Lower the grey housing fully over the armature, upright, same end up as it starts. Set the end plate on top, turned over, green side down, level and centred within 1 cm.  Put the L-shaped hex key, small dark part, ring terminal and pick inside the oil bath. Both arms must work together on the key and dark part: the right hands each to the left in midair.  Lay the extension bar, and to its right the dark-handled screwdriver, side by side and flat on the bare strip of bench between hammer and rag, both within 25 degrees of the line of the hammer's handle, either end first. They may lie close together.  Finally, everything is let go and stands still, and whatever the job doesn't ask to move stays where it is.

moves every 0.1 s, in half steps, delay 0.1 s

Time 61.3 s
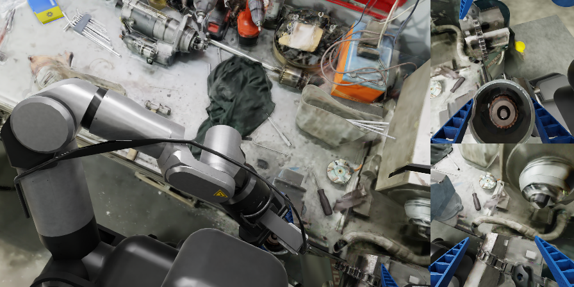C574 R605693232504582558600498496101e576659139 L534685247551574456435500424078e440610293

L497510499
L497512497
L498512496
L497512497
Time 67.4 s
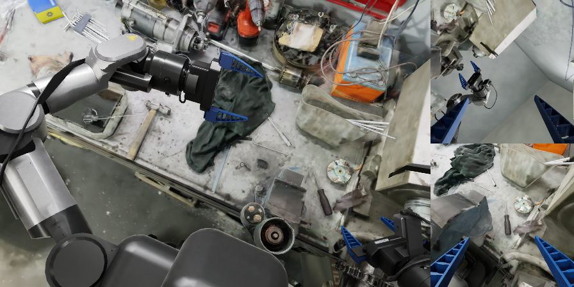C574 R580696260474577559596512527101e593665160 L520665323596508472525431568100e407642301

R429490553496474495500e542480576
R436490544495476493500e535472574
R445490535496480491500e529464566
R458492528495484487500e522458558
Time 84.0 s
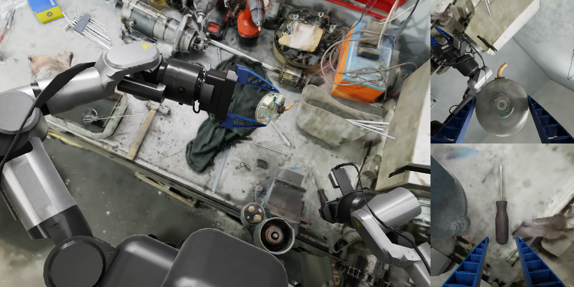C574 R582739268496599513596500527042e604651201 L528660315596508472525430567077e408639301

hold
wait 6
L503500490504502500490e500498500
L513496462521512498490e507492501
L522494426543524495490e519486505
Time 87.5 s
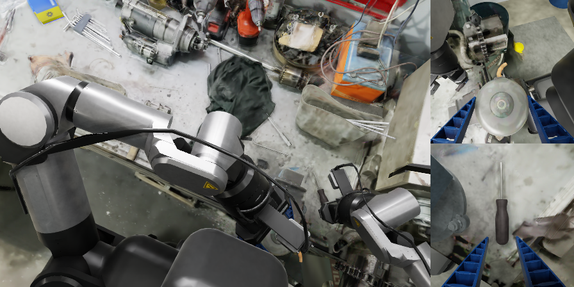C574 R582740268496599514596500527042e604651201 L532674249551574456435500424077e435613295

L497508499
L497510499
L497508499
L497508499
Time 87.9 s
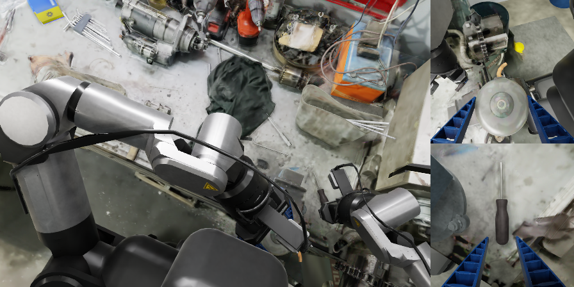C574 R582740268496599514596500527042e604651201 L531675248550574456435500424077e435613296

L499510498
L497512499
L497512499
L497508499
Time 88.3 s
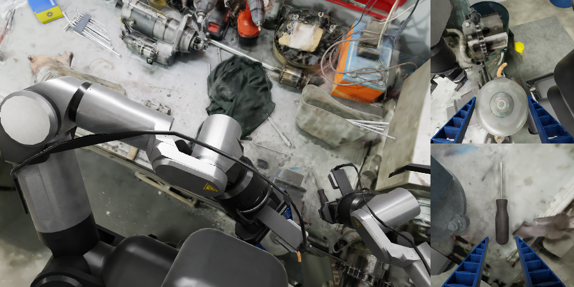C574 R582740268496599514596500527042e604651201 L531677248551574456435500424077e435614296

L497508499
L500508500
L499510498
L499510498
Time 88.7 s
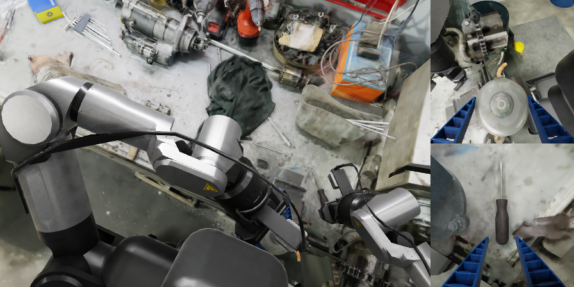C574 R582740268496599514596500527042e604651201 L532678248551574456435500424077e435614296

L497508499
L497510499
L496514500
L496514500
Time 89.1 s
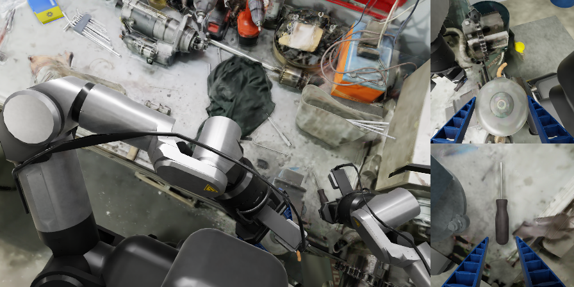C574 R582740268496599514596500527042e604651201 L532679249551574456435500424077e435614296

L495512498
L497510497
L497506497
L497504499
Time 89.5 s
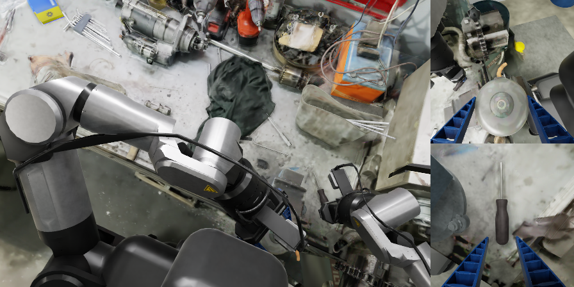C574 R582740268496599514596500527042e604651201 L532680248551574456435500424077e435615297

L497504499
L497504499
L497502499
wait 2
L497502499500500500519
L497500499500500500519
L500500500500500500515
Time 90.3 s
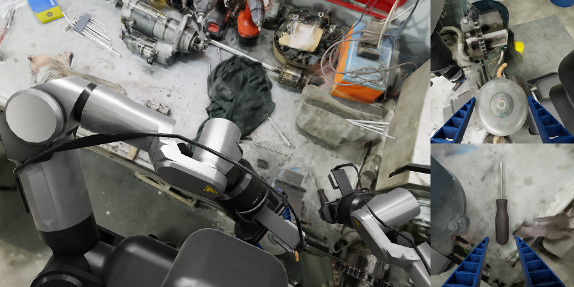C574 R582740268496599514596500527042e604651201 L531681248550574456434500425092e435615297

hold
hold
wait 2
L501458502
L500416500
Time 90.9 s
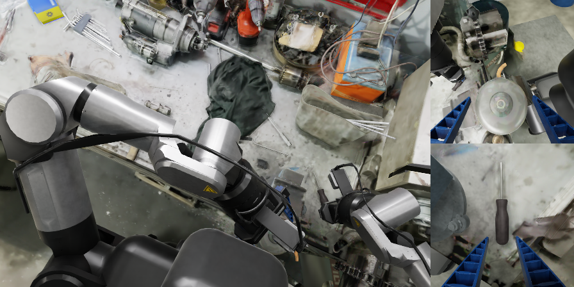C574 R582740268496599514596500527042e604651201 L531679248549575456435498424094e435614296

L498412533502496499468
L488434565503494503468
L485442580502492506460
L486442577500492506464
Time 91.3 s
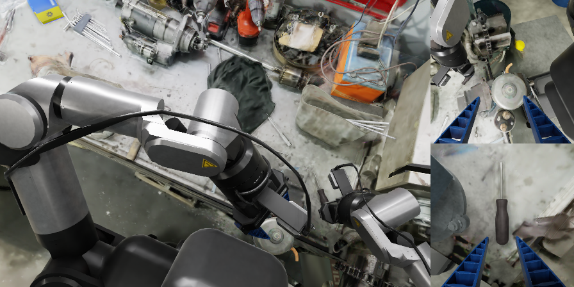C574 R582740268496599514596500527042e604651201 L528664260549577458437497422052e432612294

L493464542502494504477e495486489
L499486509500498500493e498488490
hold
hold
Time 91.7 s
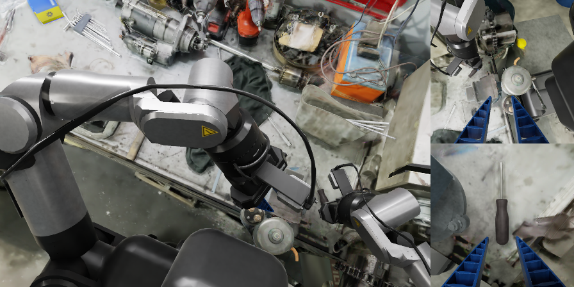C574 R582740268496599514596500527042e604651201 L527659265548578460439496421030e431611293

hold
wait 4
L506514515500496500500e502506506
L515554552500490504500e509524518
L520612596500480511500e521548535
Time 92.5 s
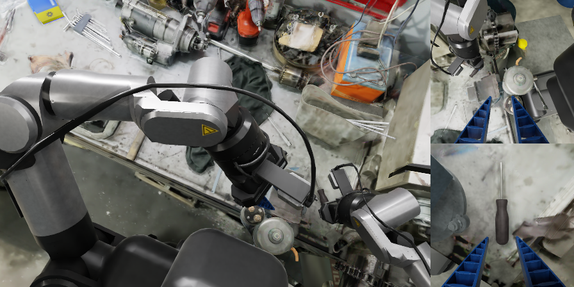C574 R582740268496599514596500527042e604651201 L529663270549578462442497419030e432614296

L513668622500474515500e525572546
L493710626498474520500e524592548
L466736613499478524500e521604545
L442740586502482525500e514608535
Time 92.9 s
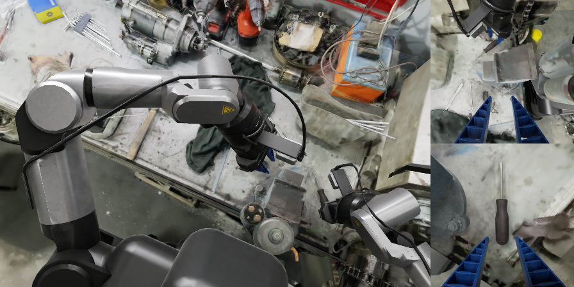C574 R582740268496599514596500527042e604651201 L529703296545585472458492410030e436629303

L431718554502488525500e508600525
L435672527499494520500e504582516
L456606509498498512500e501552508
L481544501e501522502
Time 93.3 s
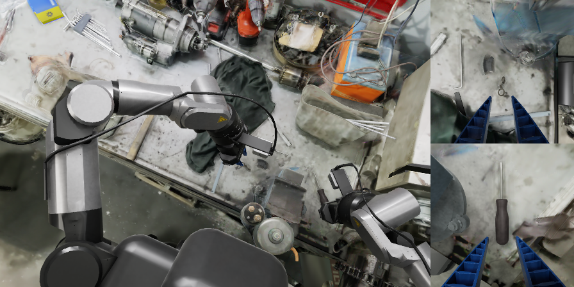C574 R582740268496599514596500527042e604651201 L516738304534590475464488407030e437644308

L499510498
hold
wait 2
L506512498
L508522494
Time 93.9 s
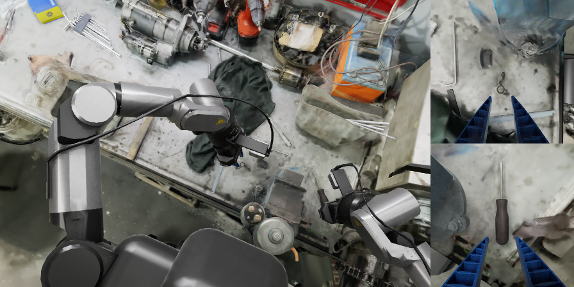C574 R582740268496599514596500527042e604651201 L517740304534590475464488407030e438647308

L510528492
L510528492
L510528492
L506522493
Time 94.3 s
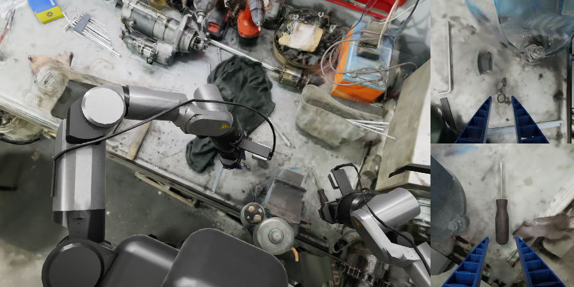C574 R582740268496599514596500527042e604651201 L519745302534590475464488407030e440650308

L503510497500498500470
L500502500500498500470
L499502498501500502485
L499500498501500502486
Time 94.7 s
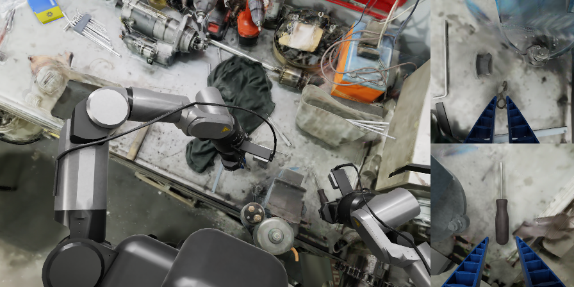C574 R582740268496599514596500527042e604651201 L520747302534591475465488407014e441651308

L499500498500502500486
L497500499500502500486
L497464499501498502490
L499428498501496502490
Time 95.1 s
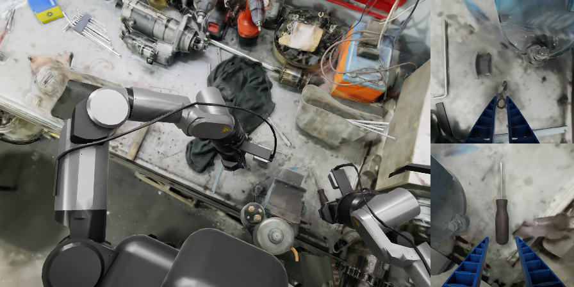C574 R582740268496599514596500527042e604651201 L519745302533591475466487407014e441648308

L505408502502494504490
L505408502502490506490
L507406501504488505490
L505406502505486507490
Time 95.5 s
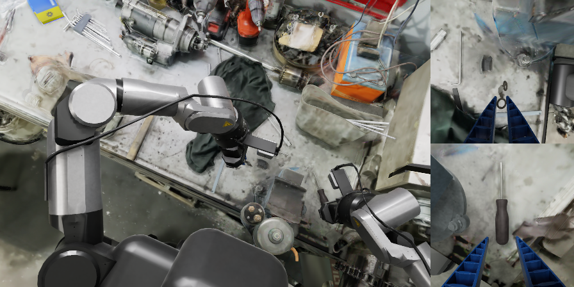C574 R582740268496599514596500527042e604651201 L519726302531593479474487404014e440638306

L505444502504492505490
L504480500
Le497508503
Le497508503
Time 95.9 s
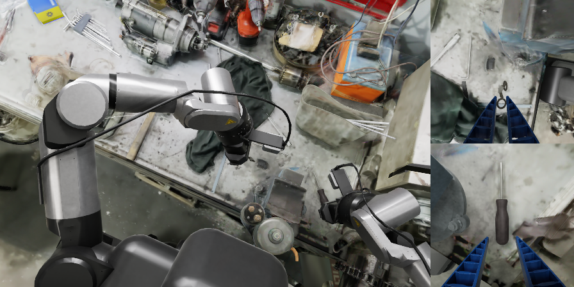C574 R582740268496599514596500527042e604651201 L519719302529594481478488403014e440632305

hold
hold
hold
hold
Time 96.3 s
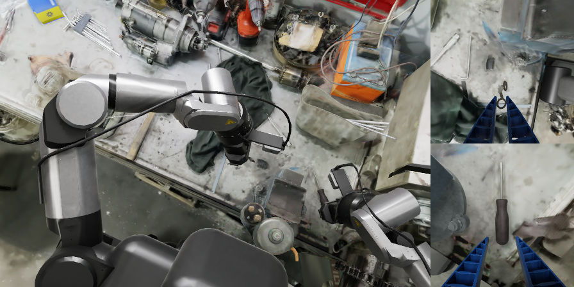C574 R582740268496599514596500527042e604651201 L519719302530594481477488403014e438633305

hold
L489502520500498500490e492502501
L452510572504490505490e472500501
L396516636510478513490e448496500
L333518677514468518490e426494494
L273516688513462521490e408492486
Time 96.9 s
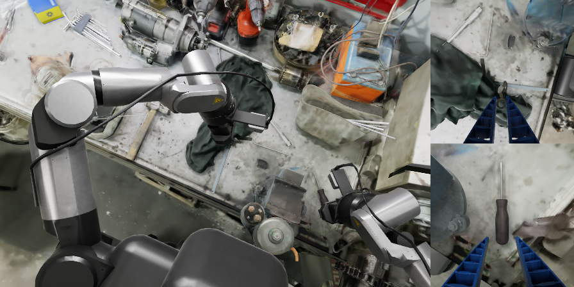C574 R582740268496599514596500527042e604651201 L499721326524597491490493401014e429632304

L218510672509458522490e400494478
L186502635505458524490e399496470
L174494584503458523490e403498464
L192490534499460520490e412500458
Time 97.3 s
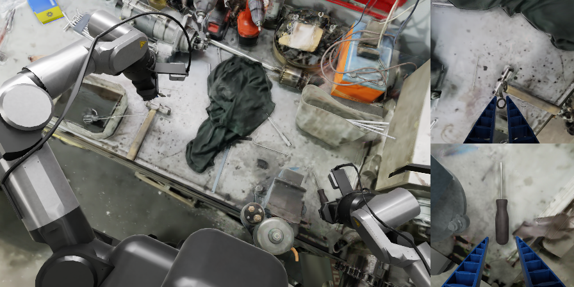C574 R582740268496599514596500527042e604651201 L436722355509600501518499402014e410631299

L235486496498466516490e428502461
L301488478498474512490e445502466
L381492478499484507490e467502479
L458496491e491502493
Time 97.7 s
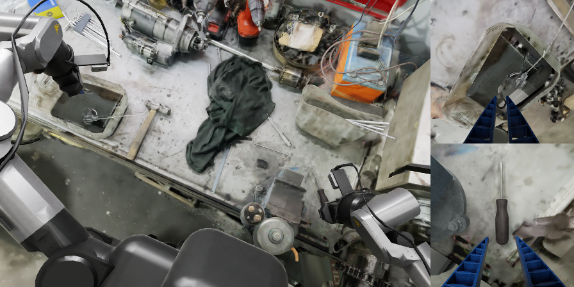C574 R582740268496599514596500527042e604651201 L393720353500600500536500407014e397631292

L496498500
hold
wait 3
L500512500
L500524500
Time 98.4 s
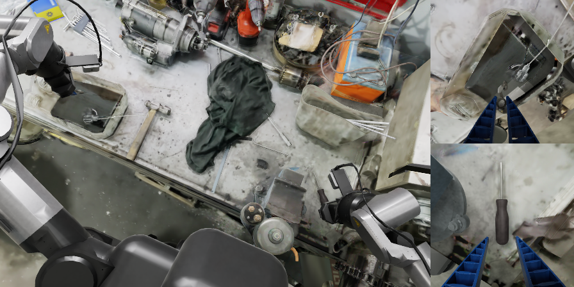C574 R582740268496599514596500527042e604651201 L393720353500600501536501407014e396632292

L501532497
L499532498
L499532498
L497530499
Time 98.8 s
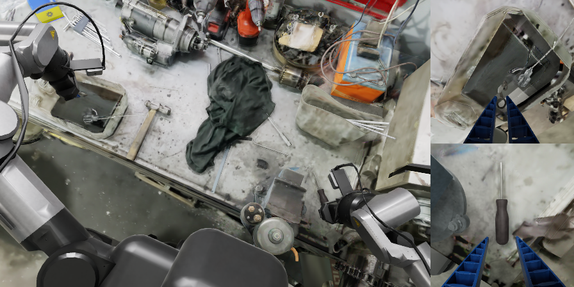C574 R582740268496599514596500527042e604651201 L393726353500600501536501407014e397633293

L497530499
L497518499
L499518498
L500526500
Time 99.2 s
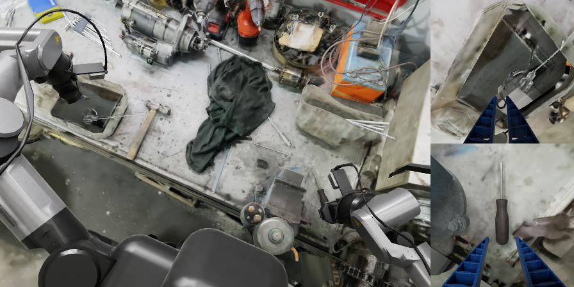C574 R582740268496599514596500527042e604651201 L393731353500600501536501407014e398635294

L499532498
L500530500
L500528500
L500530500
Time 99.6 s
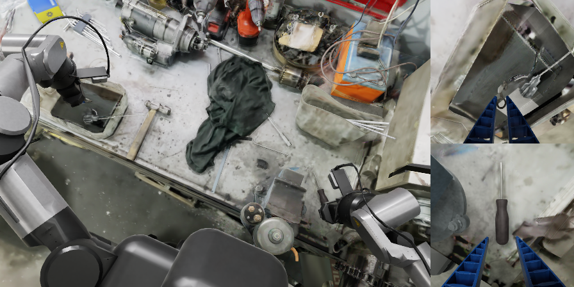C574 R582740268496599514596500527042e604651201 L393737353500600500536500407014e399638295

L500530500
L500518500
L500506500500500500516
L499502503500500500516
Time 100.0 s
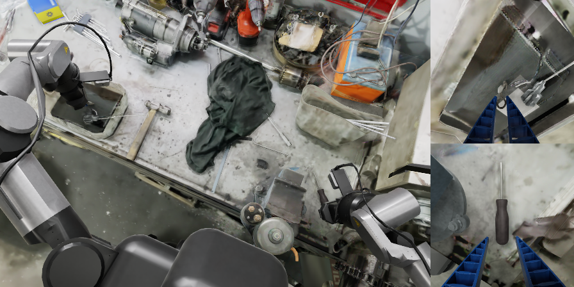C574 R582740268496599514596500527042e604651201 L393741352500600500536500407017e399640296

L501502502500500500512
hold
hold
hold
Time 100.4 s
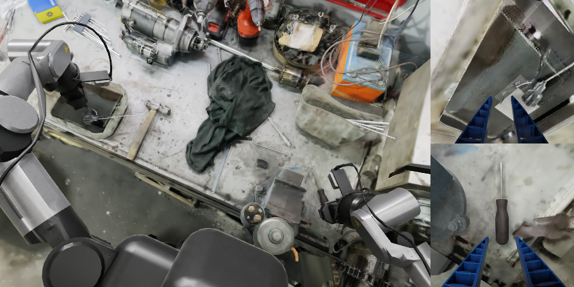C574 R582740268496599514596500527042e604651201 L393741353500600500536500407029e399640296

hold
L503458503
L508414503500502500500
L534404514502506499496
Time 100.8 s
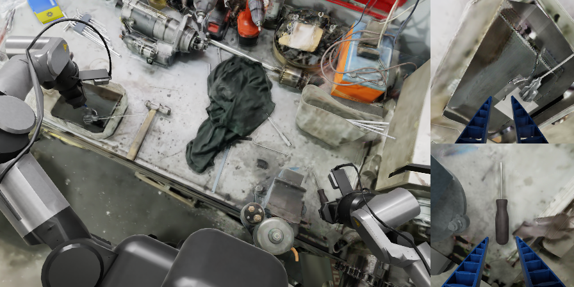C574 R582740268496599514596500527042e604651201 L393732353500600500536500407029e400637296

L555414518502508499500
L574428523502512499492
L584436526504514498494
L552464516502510499500
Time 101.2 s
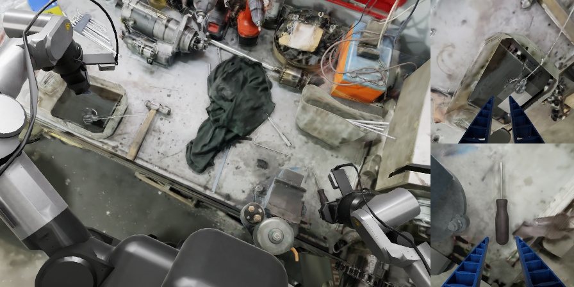C574 R582740268496599514596500527042e604651201 L407717356500600500529500404020e402631295

L515488505
hold
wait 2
L506502508501504502500e507502506
L532512530504514505500e530512520
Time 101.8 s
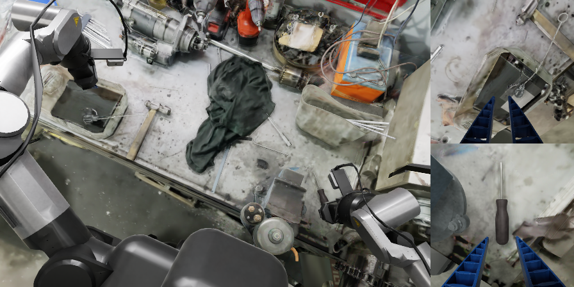C574 R582740268496599514596500527042e604651201 L409716358500600501527501404020e406631297

L573530552507526508500e559528538
L611552560507536506500e582548546
L638576552503540503500e593566548
L646598529502538499500e593580537
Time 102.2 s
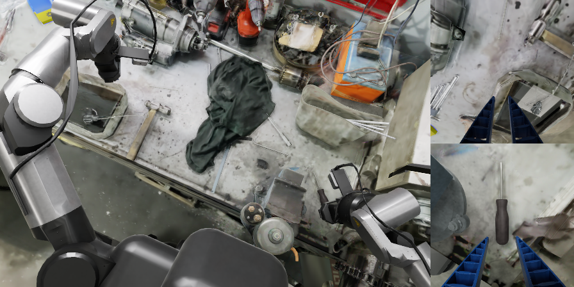C574 R582740268496599514596500527042e604651201 L430725370496600507503507400020e419639304

L640604505498534494500e582580525
L612592489495524493500e566572514
L569560489496514495500e541546505
L524524495e515520500
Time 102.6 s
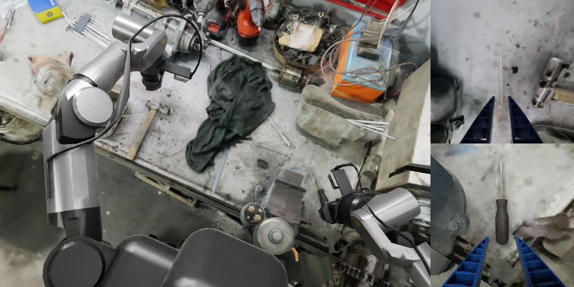C574 R582740268496599514596500527042e604651201 L453743369501600505483505402020e432651308

L504504498
hold
hold
hold
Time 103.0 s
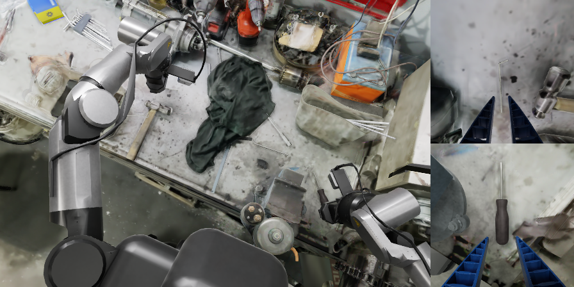C574 R582740268496599514596500527042e604651201 L454744369501600505483505402020e434653308

hold
L501504502
L501508502
L500510500
L502508499
L503508501
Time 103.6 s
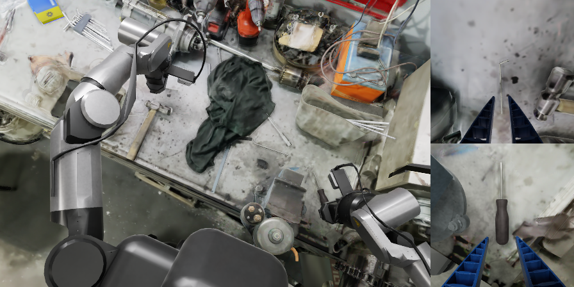C574 R582740268496599514596500527042e604651201 L453745369501600505484505401020e434654308

L503508501
L502510499
L503508501
L503508501
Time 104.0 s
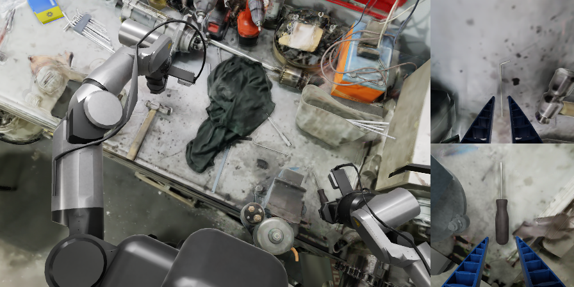C574 R582740268496599514596500527042e604651201 L454747370501600505484505401020e435656308

L502510499500498500500
L501510497
L502510499
L500510500
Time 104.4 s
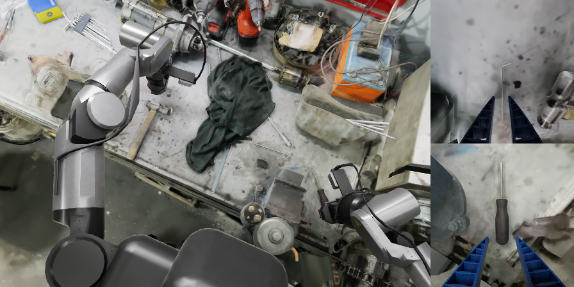C574 R582740268496599514596500527042e604651201 L454748370501600505484505401020e436657308

L502510499
L500500500
L500500500
hold
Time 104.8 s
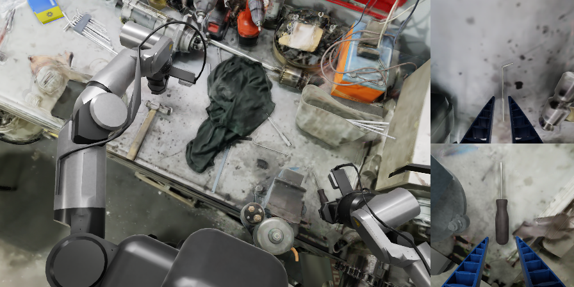C574 R582740268496599514596500527042e604651201 L453749370500600505484505401020e437658308

hold
hold
hold
L502500499500500500479
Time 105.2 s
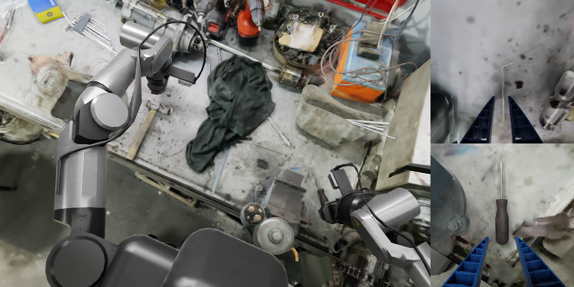C574 R582740268496599514596500527042e604651201 L453749370500600505484505401020e437658308

L502504499500500500479
L500504500500500500493
hold
hold
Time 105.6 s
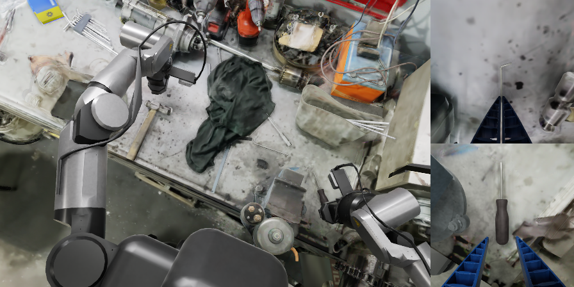C574 R582740268496599514596500527042e604651201 L454749370501600505485505401002e437658308

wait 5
L500500500
hold
hold
hold
